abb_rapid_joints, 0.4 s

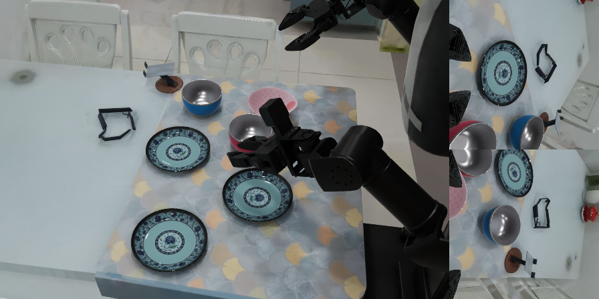R joints 19 -8 -28 -154 18 70 59, 376 -346 226, 80 19 -58, 26 -97 4, 92. L joints 7 11 -17 -135 4 62 -12, 449 32 149, 71 -49 -51, -54 -84 6, 34. Camera 343 879 995, 11 -70 -70, -99 -15 0
T_ROB_R: MoveAbsJ [19.0,-7.8,-28.4,-154.1,18.5,69.7,59.5], vmax, fine, tool0;
T_ROB_R: g_MoveTo 92.4;
T_ROB_L: MoveAbsJ [6.5,10.6,-17.0,-135.0,4.3,62.4,-12.3], vmax, fine, tool0;
T_ROB_L: g_MoveTo 34.4;

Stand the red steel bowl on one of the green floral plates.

T_ROB_L: MoveAbsJ [-5.2,7.2,-24.8,-125.9,8.8,69.1,-6.5], vmax, fine, tool0;
T_ROB_L: g_MoveTo 33.8;
